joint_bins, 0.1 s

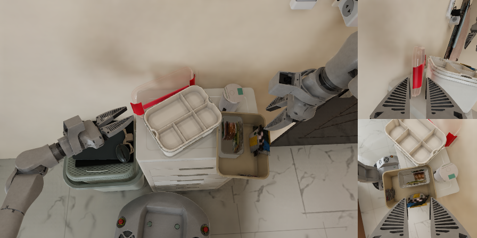R joints 42 -41 -131 -61 42 -15 73, 484 -308 237, 2 17 -98, 99 -13 0, 56. L joints 56 29 15 -54 -35 -9 -55, 512 155 96, 65 -75 -14, -72 -66 22, 40. Base. Camera 165 -34 931, 38 0 -92, 9 -100 3

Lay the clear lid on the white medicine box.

128 128 128 128 128 128 128 122 122 124 130 137 130 125 128 89 128 128 128
